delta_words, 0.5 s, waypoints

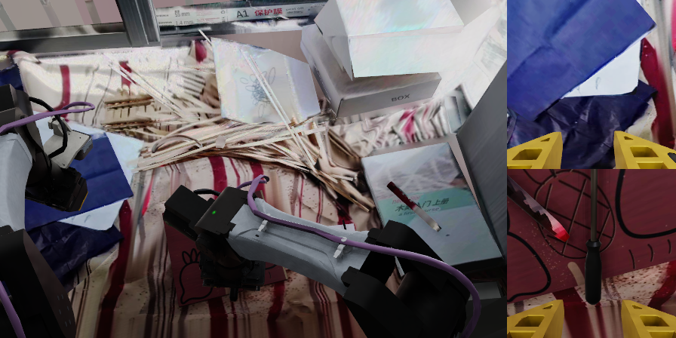R -33 809 229, -1 100 -4, 100 0 -8, 35. L -323 747 357, -2 99 14, 95 6 -30, 31. Camera 864, 0 88 48, 100 0 0

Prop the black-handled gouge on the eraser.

R down 14 near 4 ccw 1 open 10 L right 1 near 1 tipaway 0
